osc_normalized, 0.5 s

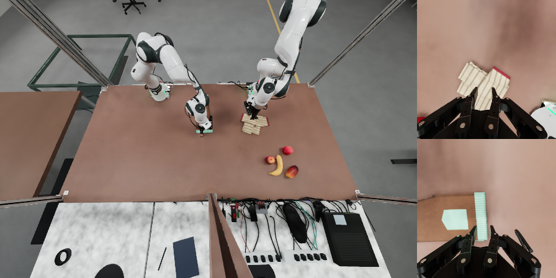R 424 -67 46, 1 -1 -100, 100 2 1, 38. L 331 371 135, -4 4 -100, -98 -21 3, 39. Camera 877 -12 1040, -35 1 -94, 1 100 0

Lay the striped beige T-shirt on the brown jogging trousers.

[0.000, 0.002, -0.001, 0.000, 0.000, 0.000, 0.15, 0.181, 0.326, -0.016, -0.062, 0.012, -0.203, 0.15]
